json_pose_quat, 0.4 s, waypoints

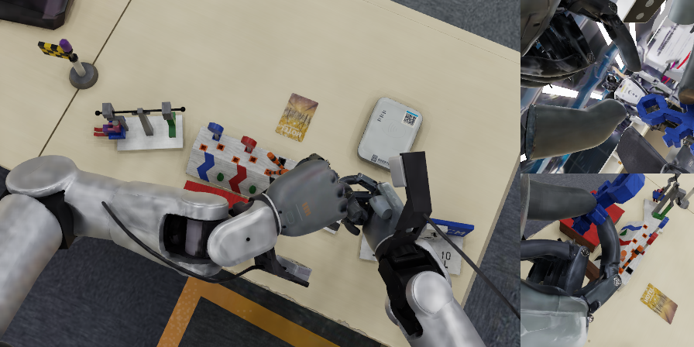R 425 19 224, -36 93 10, 88 37 -29, 3, tips -22 156 33, -9 159 81, -19 121 31, -40 123 35, -59 115 34. L 405 34 275, 70 22 -68, -51 81 -27, 33, tips 44 -119 89, 41 -157 121, 16 -111 61, -1 -116 67, -23 -112 66. Camera 140 -5 1228, 25 13 -96, 47 -88 0
{"right": {"position": [0.425, 0.019, 0.224], "rotation": [0.667, -0.456, -0.491, -0.325], "gripper": 0.003, "thumb": [-0.022, 0.156, 0.033], "index": [-0.009, 0.159, 0.081], "middle": [-0.019, 0.121, 0.031], "ring": [-0.040, 0.123, 0.035], "little": [-0.059, 0.115, 0.034]}, "left": {"position": [0.405, 0.034, 0.275], "rotation": [0.400, -0.306, 0.864, -0.017], "gripper": 0.033, "thumb": [0.044, -0.119, 0.089], "index": [0.041, -0.157, 0.121], "middle": [0.016, -0.111, 0.061], "ring": [-0.001, -0.116, 0.067], "little": [-0.023, -0.112, 0.066]}}

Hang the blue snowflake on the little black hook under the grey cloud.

{"right": {"position": [0.363, -0.010, 0.161], "rotation": [0.499, -0.516, -0.574, -0.394], "gripper": 0.000, "index": [-0.009, 0.159, 0.082]}, "left": {"position": [0.405, 0.033, 0.278], "rotation": [0.401, -0.306, 0.863, -0.021], "gripper": 0.039}}
